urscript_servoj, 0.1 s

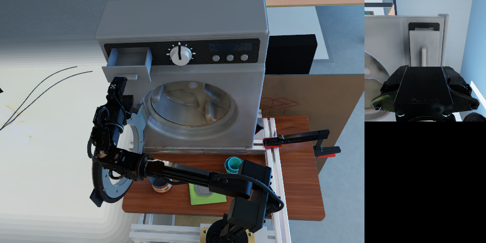R joints 78 -18 17 -93 77 0, 216 220 435, 100 0 0, 0 0 100, 49. Camera -202 -3 918, 57 15 -81, 9 -99 -12
servoj([1.3633, -0.3082, 0.2983, -1.6189, 1.3502, 0.0043])
rq_move(6)

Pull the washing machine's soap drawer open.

halt
